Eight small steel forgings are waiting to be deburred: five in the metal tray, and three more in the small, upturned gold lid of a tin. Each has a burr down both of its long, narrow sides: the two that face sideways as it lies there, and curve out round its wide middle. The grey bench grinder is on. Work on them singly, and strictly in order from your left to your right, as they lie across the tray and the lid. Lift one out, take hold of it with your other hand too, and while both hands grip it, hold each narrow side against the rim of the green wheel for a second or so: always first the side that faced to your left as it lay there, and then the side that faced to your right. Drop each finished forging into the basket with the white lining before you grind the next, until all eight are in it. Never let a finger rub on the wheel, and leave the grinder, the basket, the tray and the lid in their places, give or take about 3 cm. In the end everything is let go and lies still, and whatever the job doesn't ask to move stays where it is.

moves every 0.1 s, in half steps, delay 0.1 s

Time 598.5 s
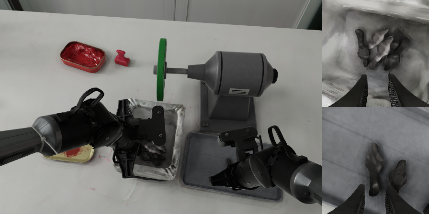C557 R547675314497597523598498519022 L488661330522593529508528404024

R496502500
hold
hold
hold
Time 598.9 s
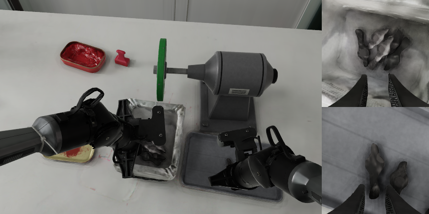C557 R547676314497597523598498520022 L488661330522593529508528404024

hold
hold
hold
hold
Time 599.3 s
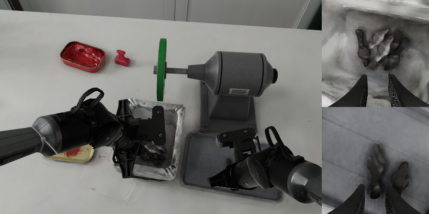C557 R547676314497597523598498521022 L488661330522593529508528404024

hold
hold
hold
R500506500
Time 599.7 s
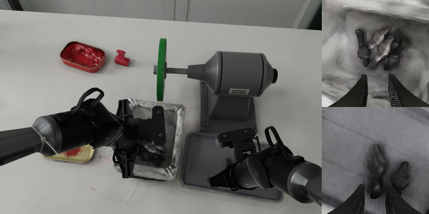C557 R547676314497597523598498521022 L488661330522593529508528404024

R502512500
R502514502
R500512502
R500508502
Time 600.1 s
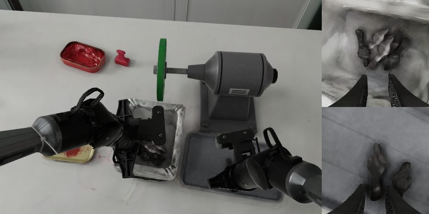C557 R547677314497597523598498521022 L488661330522593529508528404024

R500506502
R500506502
R500506502
R502504500
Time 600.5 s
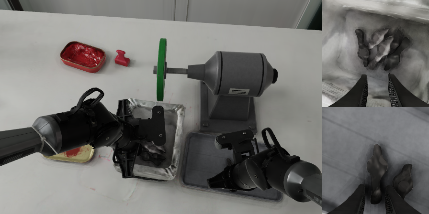C557 R547678314497597524598498521022 L488661330522593529508528404024

R502502500
R500504500500500500478
R500502500500500500478
R502502500500500500490
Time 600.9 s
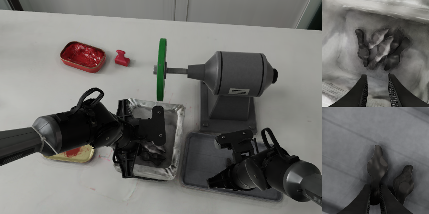C557 R546678314497597524598498521011 L488661330522593529508528404024

R502502498498500500490
R502502500498500500490
hold
hold
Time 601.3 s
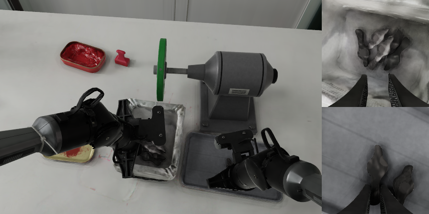C557 R546678314497597524598498522011 L488661330522593529508528404024

hold
hold
hold
hold
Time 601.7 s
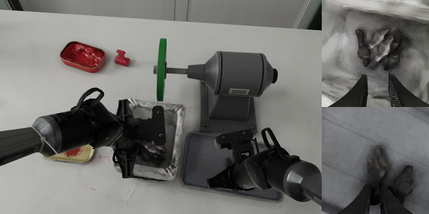C557 R546678314497597524598498522011 L488661330522593529508528404024

hold
hold
hold
hold
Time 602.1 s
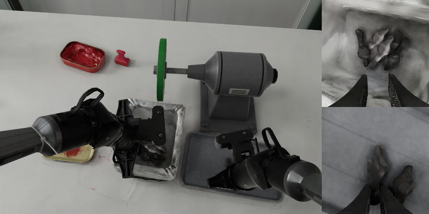C557 R547678314497597524598498521011 L488661330522593529508528404024

hold
hold
hold
hold
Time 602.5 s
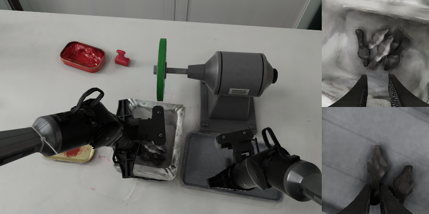C557 R547678314497597524598498521011 L488661330522593529508528404024

hold
hold
hold
hold
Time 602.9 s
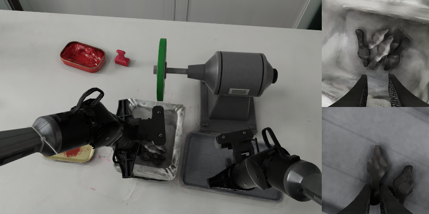C557 R547678314497597524598498521011 L488661330522593529508528404024

hold
hold
hold
hold
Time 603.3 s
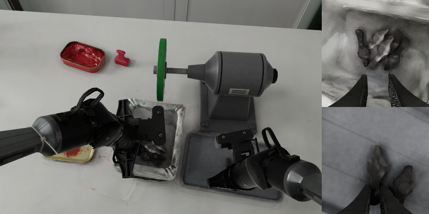C557 R547678314497597524598498521011 L488661330522593529508528404024

hold
hold
hold
hold
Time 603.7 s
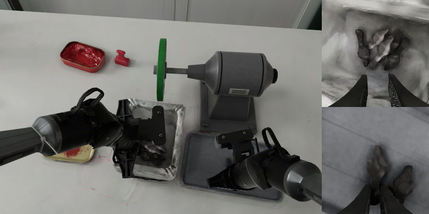C557 R547678314497597524598498521011 L488661330522593529508528404024

hold
hold
hold
R498490502504500502491 L504490502
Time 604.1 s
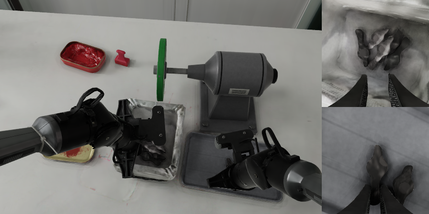C557 R547678314497597524598498521011 L488661330522593529508528404024

R497480508508500503491 L506478503
R497478508508500503491 L509464507
R497474510510500503491 L507456511
R493454513510498503491 L504454522498502498500
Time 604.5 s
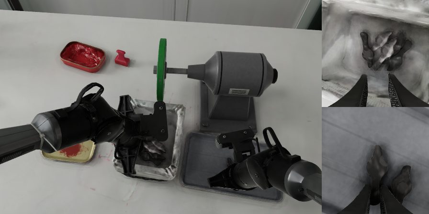C557 R547678315497597524598498521011 L489657331522593530509528405024

R491436515510496503491 L501454534498502496500
R481422532512490503491 L495462545495502492500
R471416551517484504491 L489474551495500492500
R469422553519482504491 L489486545495502494500
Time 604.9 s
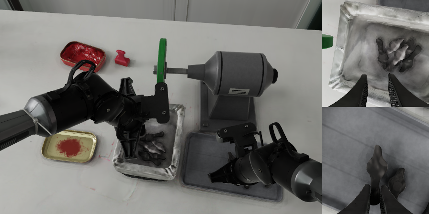C557 R546671317496596526597498524011 L490648337526592530508528404024

R466424556521478504491 L488496541495502494500
R462424560521476504491 L488498541497502494500
R459422567522474504491 L489496545497502494500
R467438550519480504491 L491500533
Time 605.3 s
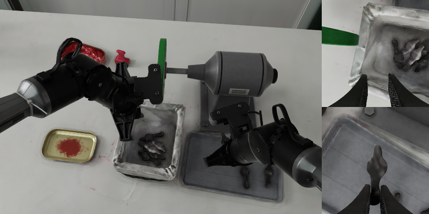C557 R542662326491594533594497534011 L489645344530591529509528404024

R466440546518478502491 L493498533497502494500
R465434548518476502491 L494496539499504492500
R460424556520474502491 L495494545501504492500
R468438543518480502491 L496498535499504494500
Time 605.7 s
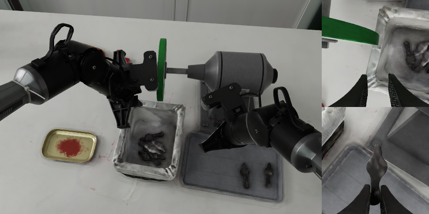C557 R537655334486591539589494545011 L488643351534589530508529405024

R468436541518480502491 L498498534499504494500
R464430546520476502491 L498494538501506494500
R461420552522472502491 L499492544503506492500
R462414556526470501491 L501490546503508492500
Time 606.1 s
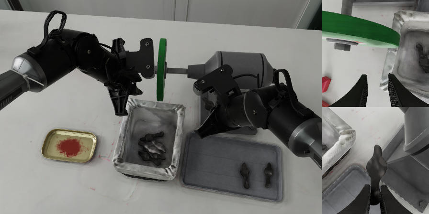C557 R533647342481588543583491555011 L488640357539587531507531405024

R462414556526470499491 L503488546503508490500
R465420552524472500491 L502492542503508492500
R465420554524472498491 L502490542505508491500
R468420558526470497491 L504490544507510491500
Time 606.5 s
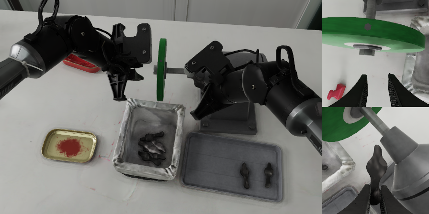C557 R528637351474583549572483567011 L489636364545583532504534406024

R471426549524474498491 L504492538505508491500
R471428553526470497491 L504492540505508491500
R472428559528468495491 L506490540507510491500
R477438549524472496491 L505494534505508493500
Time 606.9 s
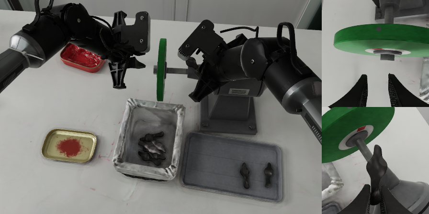C557 R524630361468579553560474575011 L490633371550579534501539408024

R479442554525472493491 L503494534505508493500
R480444564527468493491 L506492538507508491500
R485450550521474494491 L503496530505506493500
R488456556523472494491 L503494530505508493500
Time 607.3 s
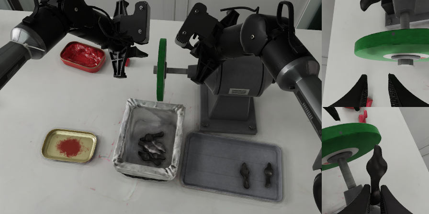C557 R521626372463575555546463581011 L492630377555575536498544410024

R488460564525470491491 L505492532507508493500
R491462549523476494491 L503496526505506493500
R493466549525474491491 L503496526505506493500
R492466555527470491491 L503494530507508493500
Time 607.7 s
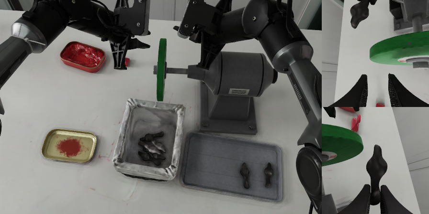C557 R521625382458572556531454583011 L493628381559571537495549413024

R477474555529466491491 L503494532507508493500
R466482542525468493491 L501494528507508493500
R464480524520474496491 L500500520504504496500
R460478506512482499491 L500502516504504496500
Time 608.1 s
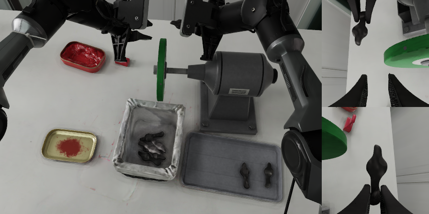C557 R520628391453569556514443581011 L494625385563567539493554416024

R461472496510488501491 L500502516
R459470492508490503491 L498504516502504496500
R459468492508492503491 L495504515
R465466494507494505491 L495506511
